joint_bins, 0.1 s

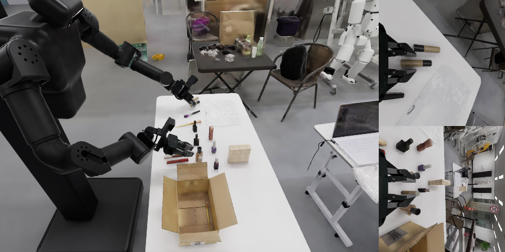R joints -31 -31 76 -88 -59 -8 -54, 499 -90 120, 90 2 -44, 2 -100 0, 30. L joints -31 37 -45 -55 90 13 43, 520 443 19, 43 37 -82, 65 -76 0, 32. Camera 492 -793 860, 0 77 -64, 100 -1 0

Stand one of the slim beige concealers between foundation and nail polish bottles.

122 128 126 119 114 144 124 76 128 128 128 127 128 128 129 0
